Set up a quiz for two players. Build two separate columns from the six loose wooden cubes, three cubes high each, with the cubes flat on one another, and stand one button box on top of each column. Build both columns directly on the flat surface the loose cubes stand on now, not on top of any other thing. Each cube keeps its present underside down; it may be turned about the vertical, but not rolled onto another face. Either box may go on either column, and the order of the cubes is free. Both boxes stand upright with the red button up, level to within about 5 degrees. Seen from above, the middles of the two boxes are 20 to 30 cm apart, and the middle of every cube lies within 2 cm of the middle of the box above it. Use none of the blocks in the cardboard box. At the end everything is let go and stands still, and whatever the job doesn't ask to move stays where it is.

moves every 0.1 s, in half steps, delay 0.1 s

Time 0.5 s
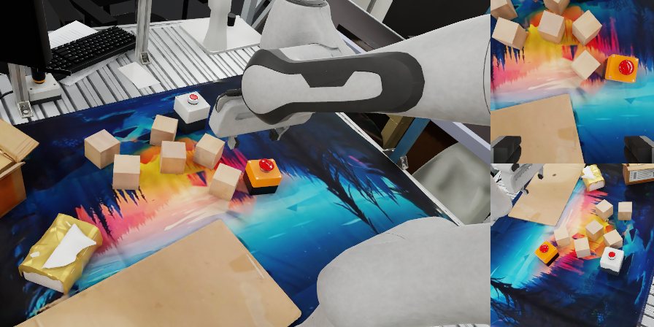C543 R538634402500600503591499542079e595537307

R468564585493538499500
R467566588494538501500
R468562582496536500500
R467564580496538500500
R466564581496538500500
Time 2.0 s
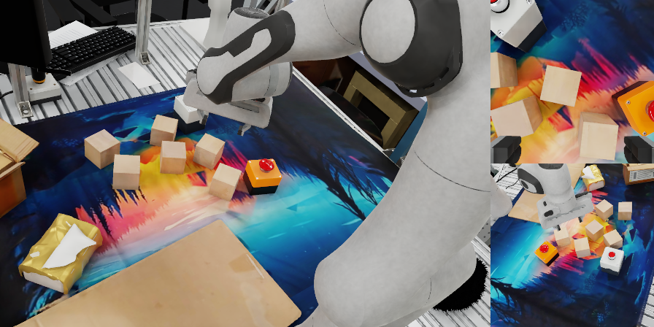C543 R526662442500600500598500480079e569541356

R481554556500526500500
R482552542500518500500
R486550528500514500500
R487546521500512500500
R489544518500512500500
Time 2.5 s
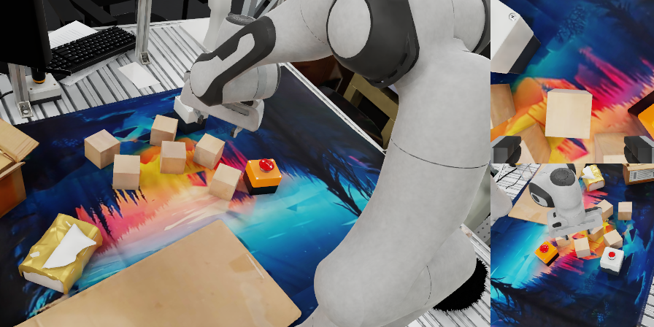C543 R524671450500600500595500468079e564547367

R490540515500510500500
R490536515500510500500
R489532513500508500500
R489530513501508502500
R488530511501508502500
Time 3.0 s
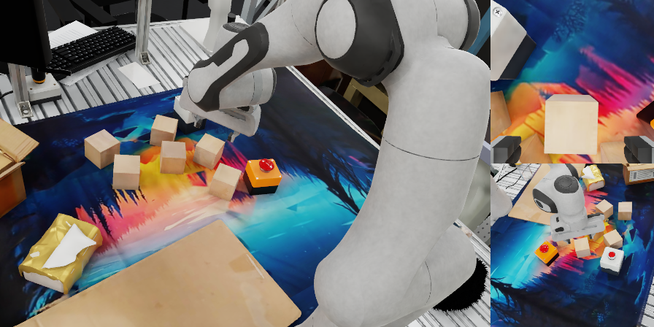C543 R524676452501600500594499465079e563550370

R490528510501508502500
R491524508500506500500
R492518507
R491514505
R491512505
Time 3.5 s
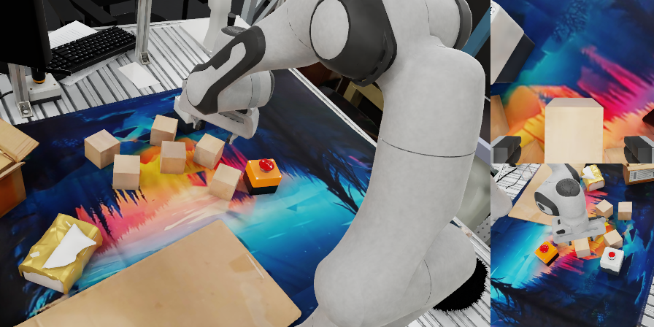C543 R524678453501600500593499464079e562552372

R490510503
R490512503
R492512502
R492512502
R492512502
R492512502
R492512502
R492512502
R492508502
R495506503
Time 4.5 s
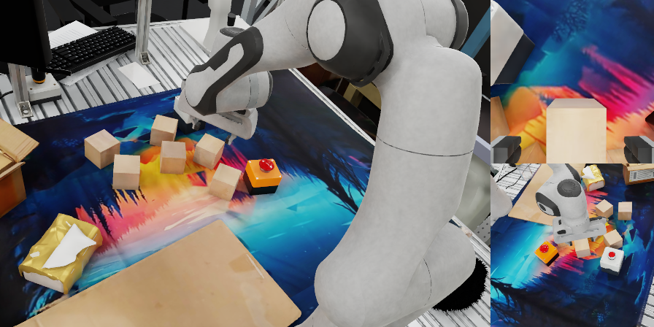C543 R523679453501600500593499462079e561552373

R498500501
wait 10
R502502496
R505508493
R507530489
R509552483
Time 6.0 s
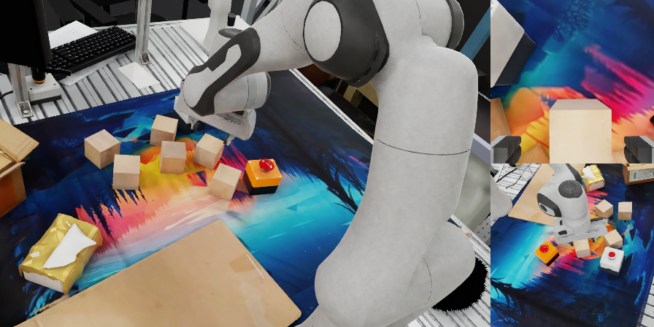C543 R523680454501600500592499462079e560553373

R509564483
R507568487
R503558494
R501546497
R500530500498498501494
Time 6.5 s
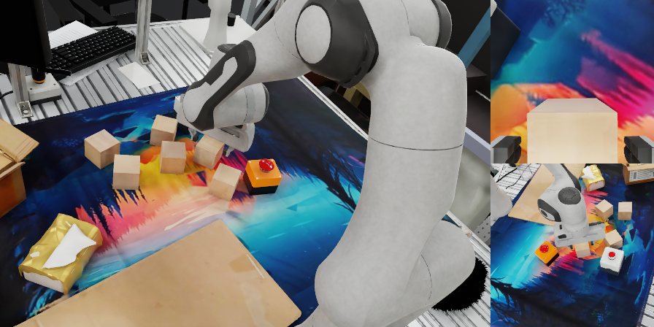C543 R524689451501600500592499461079e559556376

R499518503498498501494
R498512504499498503492
R498510504501498502495
R498510504500496500494
R499512503498496501496
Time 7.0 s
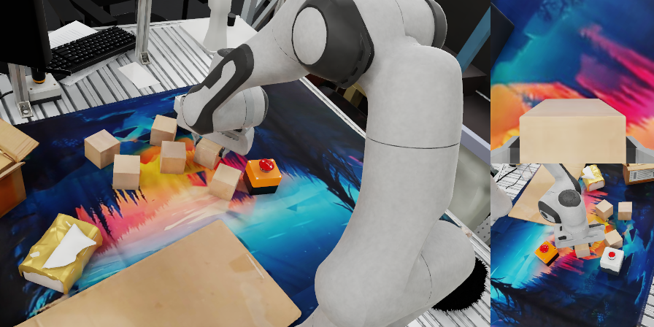C543 R524690451500600500592500461061e558557377

R499512503498496501489
R499512503498496501489
R499512503498496501494
R499512503498496501494
R499512503498496501494
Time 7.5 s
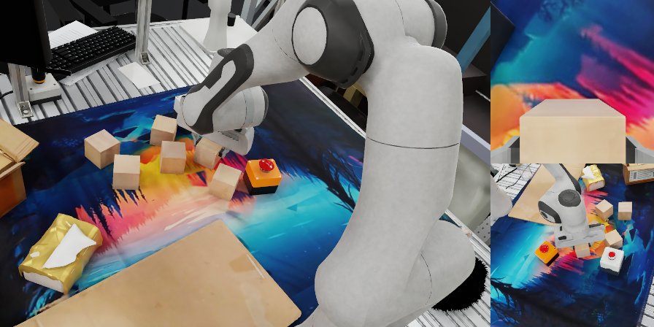C543 R524690451500600500592500461059e558557377

R499470503498496501504
R499428503
R500388500
R503352494
R516338471
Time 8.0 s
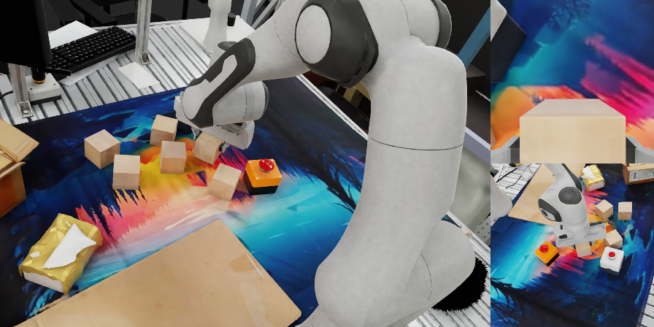C543 R523682453500600501593500462059e560553373

R526340449497496499500
R542382419497492499500
R551426395499490498500
R554460389499490498500
R556492388499490498500
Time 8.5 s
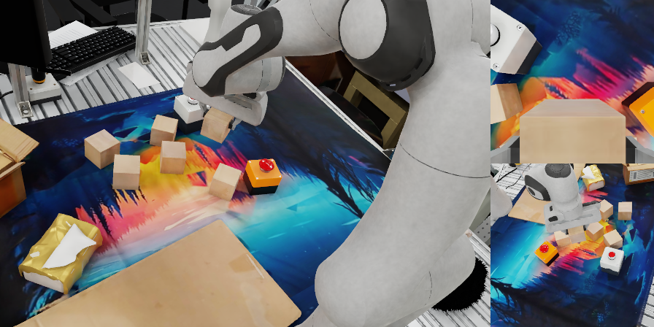C543 R525663447499600500594501465059e567543361

R551508395501490497500
R545514405502490499500
R535508427502492499500
R525514447503494501500
R517516465
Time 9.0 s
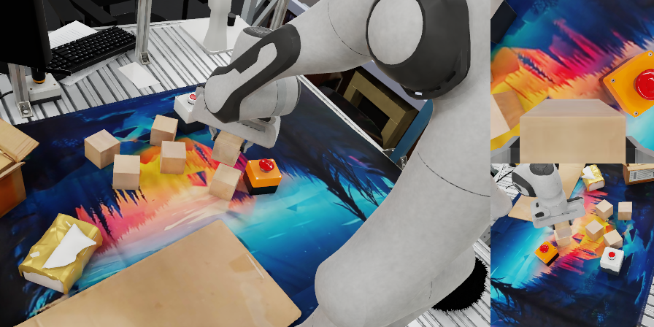C543 R533667432500600498595499470059e571539353

R512520473
R509520479
R506520483
R506522485
R505522488
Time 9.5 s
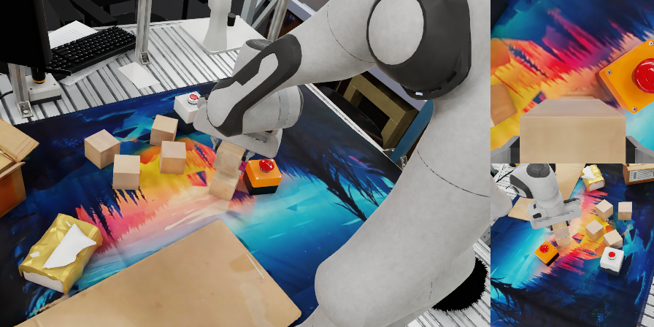C543 R534670429500600499596500471059e571539353

R505522488
R503520489
R503516489
R503510489
R501504490
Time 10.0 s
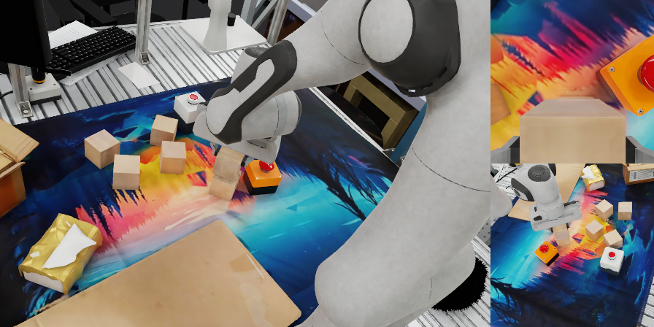C543 R535674429500600499596500471059e569541356

R501500490
R501500490
R501500490
R501500490
R501500490
R501500490
R501498490
R501498493
R500496496
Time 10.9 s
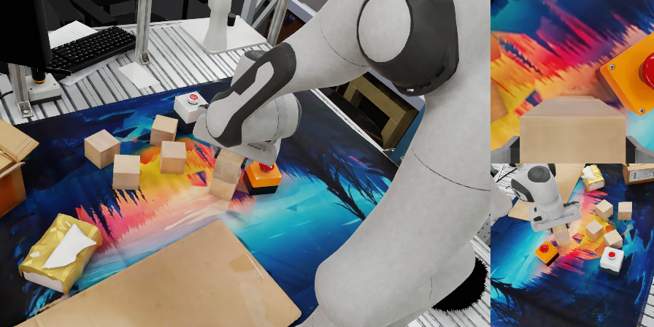C543 R535675428500600499596500471059e569541356

R500494496
R500494496
R500494496
R500494496
R500494496
R500494496
R500494496
R501494497
R501494497
R502494499
R503494501
R503494501
R503496501
R503496501
R503498501
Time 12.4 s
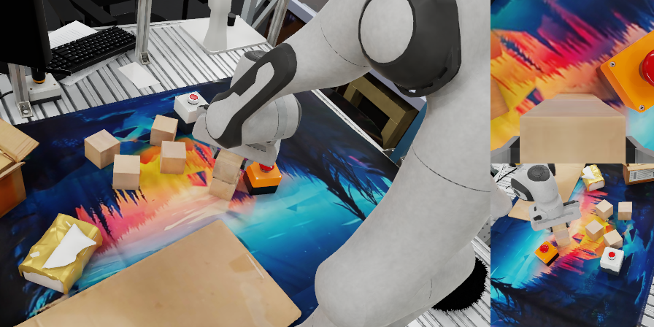C543 R535675427499600500596500472059e569540355

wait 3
R502506503
R502512503501500497500
R501512502
R502512503
R502506503501498497521
R500500504501498497521
R500450504501498497517
R498402505
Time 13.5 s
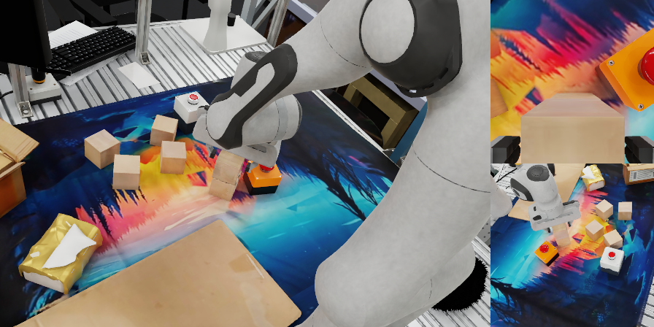C543 R535675427499600500596501472080e571539353

R480374514499486498500
R463362521499474498500
R441410529501464497500
R423466534498460497500
R423514534497462495500
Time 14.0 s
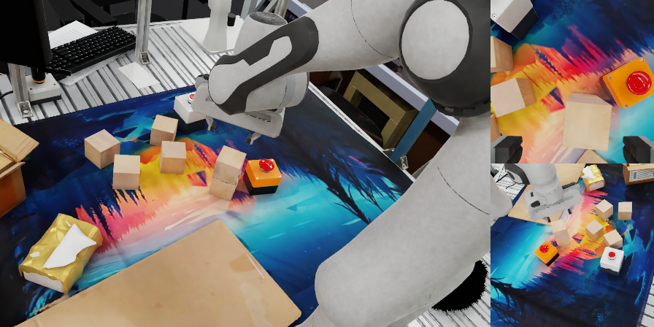C543 R528653430497600503599503486077e574536345

R420550541493462492500
R419566548493460492500
R421570551493462492500
R420572557496472493500
R418572558499482494500
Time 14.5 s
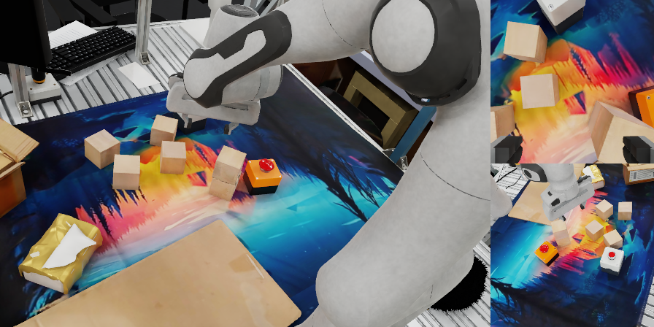C543 R516658434497600501600502507077e569539351

R420570557499488494500
R434562549501490493500
R448564543501492493500
R463564537502496495500
R472562532503496494500
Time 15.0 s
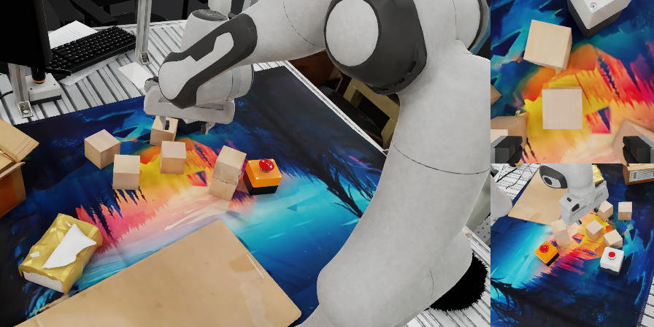C543 R505667439497600499599503513077e561546362

R479558528503498494500
R482552524502498492500
R482546521502498492500
R482542521503498494500
R483540523503498494500
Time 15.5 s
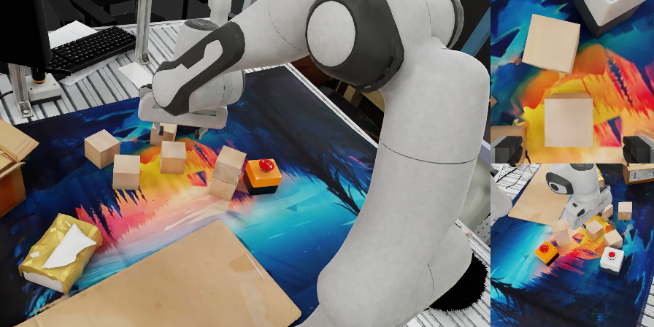C543 R502673441497600499599503514077e557550367

R485542522503500494500
R486542520503500494500
R488538519503500494500
R489532518502500492500
R491526517502500492500
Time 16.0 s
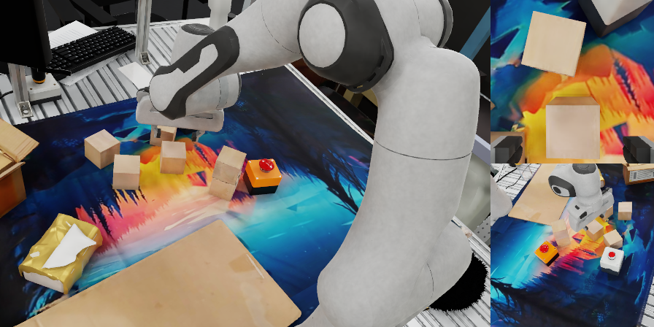C543 R501676442497600499599503514077e556551369

R491524517503500494500
R493522516502500492500
R494522515502500492500
R494522515502500492500
R494524515502500492500
R494524515502500492500
R494524515502500492500
R494524515502500492500
R494524515502500492500
R495522512502500495500
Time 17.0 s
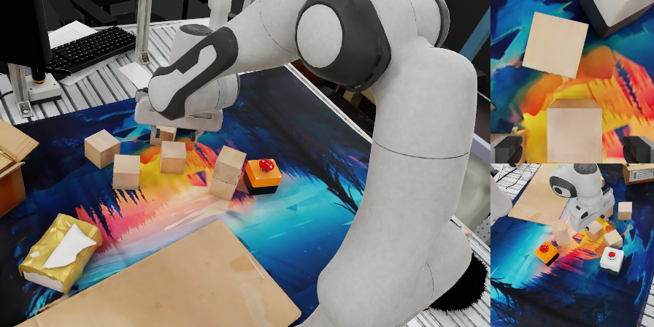C543 R500677443498600499599502515077e555552370

R496516509
R499508507
R503500505
R504496502
R505496502
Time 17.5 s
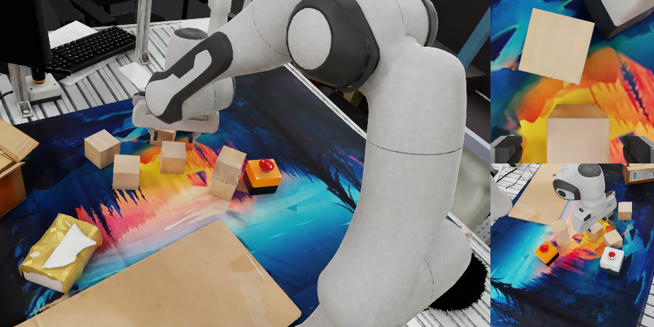C543 R499680444499600499599501515077e554554371

R505496502
R504496500
R504496500
R504496500
R504496500
R504496500
R504496500
R503496501
R502496499
R502496499
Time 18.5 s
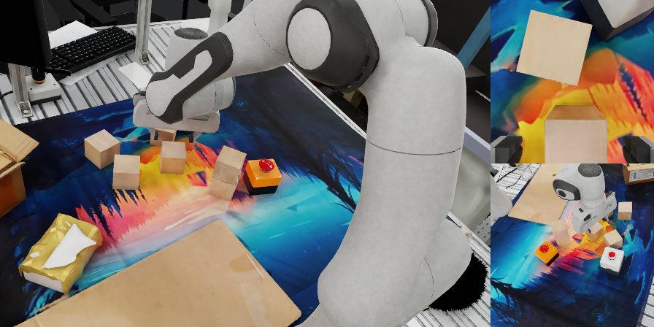C543 R500680444500600500599500515077e554555371

R502496499
R505520493501502497500
R510546485
R509560483
R507568487
R505558493
R502546496
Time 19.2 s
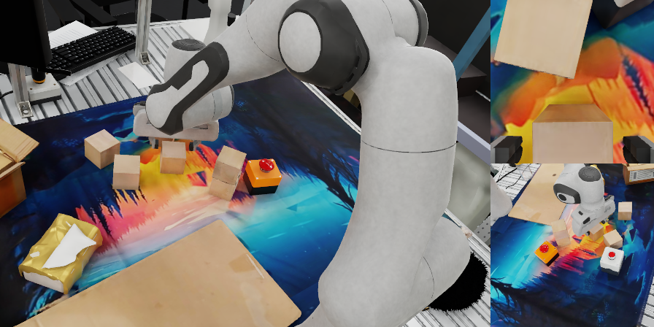C543 R501688442501600499599499514077e552557373

R500528500501500502494
R498514501501500502494
R498504504501500502490
R498502504
R498502504501500502489
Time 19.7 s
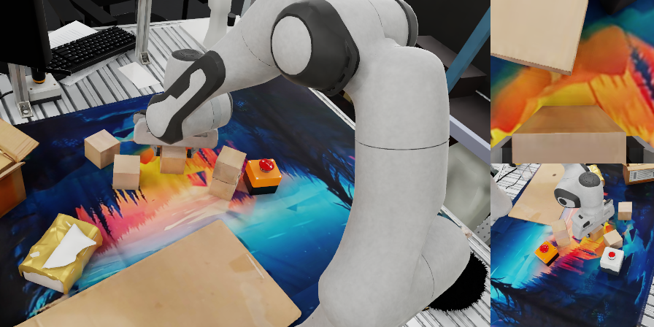C543 R501691442501600499599499514059e551559375

R498504501
R498504501501500502489
R498504501501500502489
R498504501501500502494
R498504501501500502494
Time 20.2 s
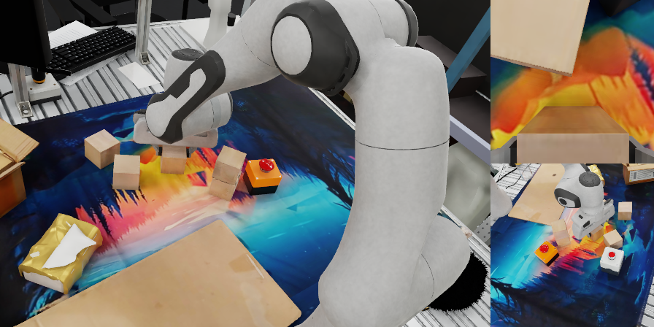C543 R501691442501600499599499514059e551559375

R498504501501500502494
R498458501501500502504
R498412501
R497368506
R498334508
R490340535497508499500
